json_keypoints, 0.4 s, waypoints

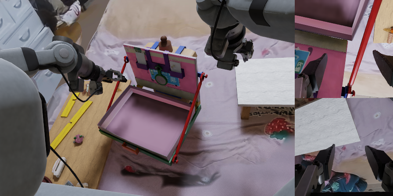R 582 -260 359, 48 -17 -86, 34 94 0, 48. L 596 181 255, 52 -20 -83, 12 98 -16, 66. Camera 1 -193 860, 61 29 -74, 19 -96 -22
{"right": {"points": [524.4, -238.7, 462.6, 570.0, -291.5, 359.3, 593.2, -227.9, 359.2]}, "left": {"points": [534.1, 205.4, 354.3, 601.7, 223.2, 247.7, 591.1, 139.1, 261.6]}}

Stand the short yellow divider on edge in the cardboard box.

{"right": {"points": [524.3, -238.7, 462.6, 569.8, -291.8, 359.3, 593.2, -227.5, 359.2]}, "left": {"points": [533.0, 346.7, 311.3, 598.7, 375.4, 205.8, 602.2, 290.3, 220.2]}}
